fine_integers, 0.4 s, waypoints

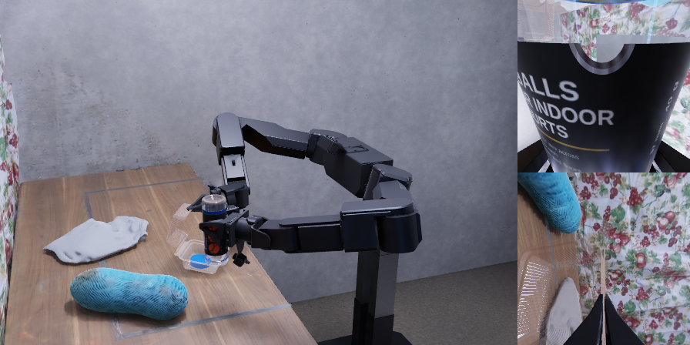R 650 -27 187, 98 22 -3, 4 -4 100, 1. L 657 222 254, 71 -70 0, 70 71 0, 60. Base. Camera 990 1548 888, -31 -89 -34, -94 33 0
65042,-2745,18725,11619,13731,13871,129,65709,22190,25367,6073,14795,-6152,5974,0,0,0

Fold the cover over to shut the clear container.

63190,-1584,17947,9567,13735,14330,0,65706,22185,25368,6072,14794,-6159,1864,-1,0,-3
